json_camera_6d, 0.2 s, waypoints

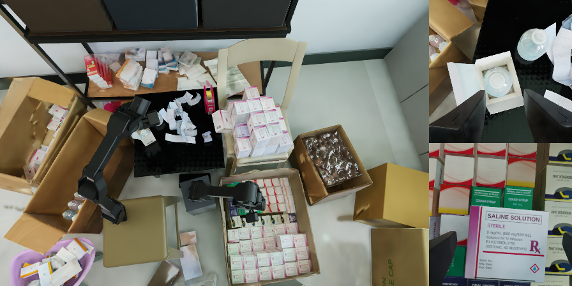R 200 326 1399, 38 27 89, 16 92 -35, 79. L -321 -79 1104, -16 -8 98, 94 -32 12, 29. Camera 1656, 0 -31 -95
{"right": {"position": [0.200, 0.326, 1.399], "rotation": [0.913, -0.270, -0.306, 0.156, 0.924, -0.348], "gripper": 0.079}, "left": {"position": [-0.321, -0.079, 1.104], "rotation": [-0.304, -0.944, -0.126, 0.940, -0.319, 0.122], "gripper": 0.029}}

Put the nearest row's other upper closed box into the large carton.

{"right": {"position": [0.199, 0.326, 1.397], "rotation": [0.912, -0.270, -0.309, 0.156, 0.924, -0.349], "gripper": 0.079}, "left": {"position": [-0.321, -0.079, 1.104], "rotation": [-0.303, -0.945, -0.127, 0.940, -0.318, 0.121], "gripper": 0.028}}
